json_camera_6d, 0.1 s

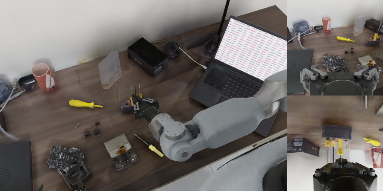R -39 3 1017, -47 -44 77, -85 44 -27, 3. L -229 239 794, -14 -36 92, 98 -15 9, 102. Camera 971, 0 -53 -85
{"right": {"position": [-0.039, 0.003, 1.017], "rotation": [0.224, 0.783, 0.580, -0.854, 0.444, -0.270], "gripper": 0.003}, "left": {"position": [-0.229, 0.239, 0.794], "rotation": [-0.109, -0.921, -0.373, 0.984, -0.154, 0.093], "gripper": 0.102}}

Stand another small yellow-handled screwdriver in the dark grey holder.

{"right": {"position": [-0.041, 0.002, 1.016], "rotation": [0.212, 0.782, 0.586, -0.862, 0.432, -0.265], "gripper": 0.000}, "left": {"position": [-0.229, 0.239, 0.794], "rotation": [-0.109, -0.921, -0.373, 0.984, -0.154, 0.093], "gripper": 0.102}}
